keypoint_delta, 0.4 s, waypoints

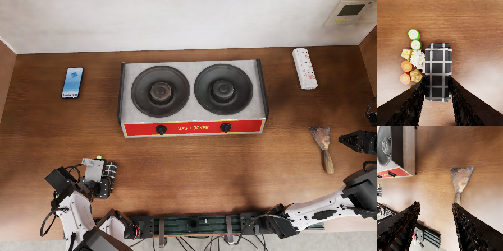R 519 736 232, -45 81 38, 88 47 3, 54. L -313 866 118, 8 92 39, 100 -6 -7, 45. Camera 899, -1 93 36, 100 1 0

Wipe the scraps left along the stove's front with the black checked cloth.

R500500500496498500504502500 L498473501512500500482500501
